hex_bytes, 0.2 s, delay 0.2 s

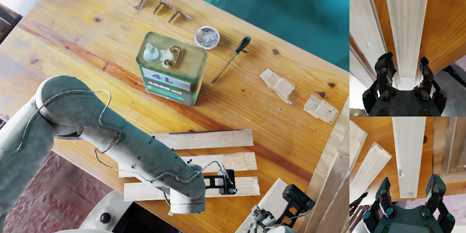R 269 823 -87, 17 96 20, 75 0 -67, 98. L 56 864 -1, 12 99 0, 5 -1 -100, 65. Camera 878, 0 97 26, 100 0 0

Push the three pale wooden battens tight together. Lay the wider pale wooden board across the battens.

7D17FE8AA80080080038080580C7C599880D82E745
